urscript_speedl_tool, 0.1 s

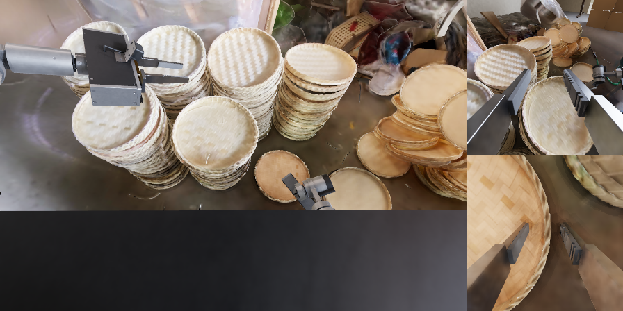R 285 927 276, 28 93 24, 56 4 -82, 38. L -119 356 385, 85 42 33, 37 0 -93, 38. Base. Camera 961, 0 89 45, 100 0 0

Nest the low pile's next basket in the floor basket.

speedl(in_tool([-0.004, 0.005, 0.002, 0.00, 0.00, 0.00]), a=5) # right
rq_move(149) # right
speedl(in_tool([0.000, 0.000, 0.000, 0.00, 0.00, 0.00]), a=5) # left
rq_move(150) # left
set_base([0.000, 0.000, 0.00])
